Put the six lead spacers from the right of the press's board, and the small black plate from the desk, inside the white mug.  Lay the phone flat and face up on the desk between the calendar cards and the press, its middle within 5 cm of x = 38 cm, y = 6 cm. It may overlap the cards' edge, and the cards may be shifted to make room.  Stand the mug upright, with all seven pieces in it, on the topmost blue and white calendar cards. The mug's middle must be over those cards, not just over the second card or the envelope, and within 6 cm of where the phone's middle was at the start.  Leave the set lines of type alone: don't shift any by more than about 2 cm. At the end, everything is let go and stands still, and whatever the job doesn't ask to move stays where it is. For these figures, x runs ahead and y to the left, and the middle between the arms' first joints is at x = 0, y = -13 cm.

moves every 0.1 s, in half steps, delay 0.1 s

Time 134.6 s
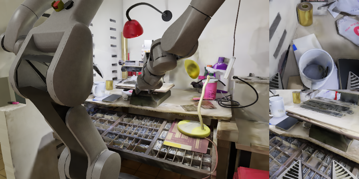C513 R509551454487552584599500515048e545436342 L433546548518579558596500471108e368491438

hold
hold
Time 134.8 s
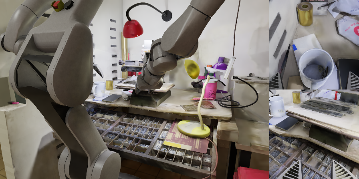C513 R509551454487552584599500515048e545436342 L433546548518579558596500471108e368491438

done
